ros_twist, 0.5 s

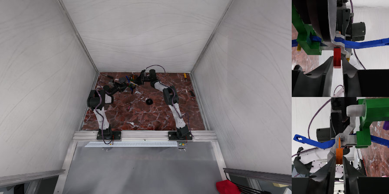R 474 103 159, 5 100 -6, -2 -5 -100, 10. L 437 181 152, 71 -71 3, 2 6 100, 11. Camera -178 4 964, 51 -1 -86, 0 -100 1

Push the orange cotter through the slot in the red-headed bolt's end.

right_twist: {linear: {x: 0.003, y: -0.010, z: 0.001}, angular: {x: 0.00, y: 0.00, z: 0.02}}
right_gripper: {position: 0.000}
left_twist: {linear: {x: 0.000, y: 0.000, z: 0.000}, angular: {x: 0.00, y: 0.00, z: 0.00}}
left_gripper: {position: 0.000}
